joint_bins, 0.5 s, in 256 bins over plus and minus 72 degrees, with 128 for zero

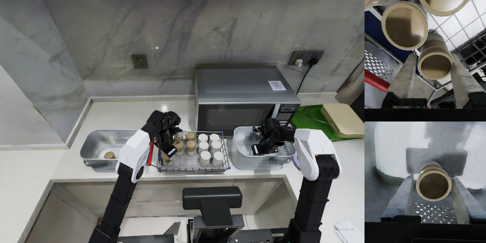R joints -1 120 -75 28 2 -6, 395 -324 74, 30 3 -95, 10 -100 0, 56. L joints -28 139 -134 81 -5 17, 365 131 132, 5 -6 -100, -72 -69 0, 46. Camera -94 66 835, 69 -1 -73, -3 -100 -1

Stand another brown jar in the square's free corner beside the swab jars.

128 127 125 132 128 128 75 129 126 128 128 127 127 145
